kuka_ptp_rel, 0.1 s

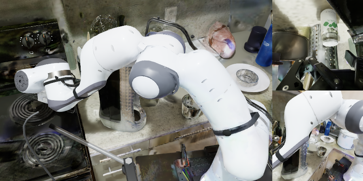R joints 60 43 0 -83 -58 111 118, 515 525 133, 68 -39 -63, 49 87 -1, 70. Camera -357 369 888, 71 -10 -70, -14 -99 1

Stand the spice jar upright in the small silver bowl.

PTP_REL {A1 -0.13, A2 1.05, A3 -0.43, A4 0.31, A5 -0.01, A6 0.75, A7 0.38}
GRIP(69.6)
